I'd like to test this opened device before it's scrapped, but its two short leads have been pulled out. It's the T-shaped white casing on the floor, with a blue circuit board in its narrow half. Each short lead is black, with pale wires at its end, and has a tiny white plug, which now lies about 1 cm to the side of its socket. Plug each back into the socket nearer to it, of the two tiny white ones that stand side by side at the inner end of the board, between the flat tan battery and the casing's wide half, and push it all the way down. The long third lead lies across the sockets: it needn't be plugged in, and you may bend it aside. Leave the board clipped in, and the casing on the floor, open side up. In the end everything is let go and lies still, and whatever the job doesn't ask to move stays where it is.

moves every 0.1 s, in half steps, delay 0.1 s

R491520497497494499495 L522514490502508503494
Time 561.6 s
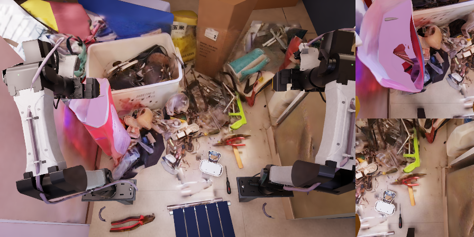C563 R596645357499587549600500501094 L420646353500588547600499502094

R481540494494488499495 L544530480502514506495
R473552489496484498489 L559534469506520508489
R465548485498480497491 L561530465510520510491
R464546483499480496495 L561530465510518510495
R475530488501484497500 L539520476507512507500
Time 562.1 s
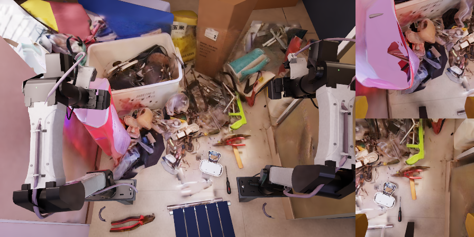C563 R592656355496590543600501508081 L430654348504588547599502489080

R476532490501484497491 L537524480507510507491
R474538491501482497492 L543530478510512510492
R468548488498480497500 L555538470510518510500
R476532490501484497500 L534522479507510507500
R477532491501484497491 L532524483507508507491
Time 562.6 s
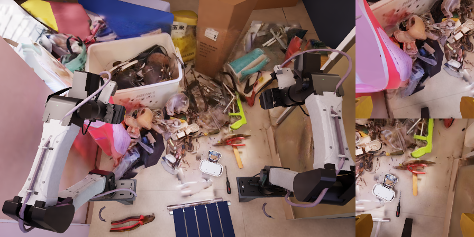C563 R587667353493592539598500518072 L442663342506587548596507475072

R474538491501482497491 L542532483508510509491
R469550487498480497500 L552542474508516509495
R477534491499484498500 L532526483509508506500
R477532491501484497491 L530526484510506508491
R474538494501482497491 L539530486510510508491
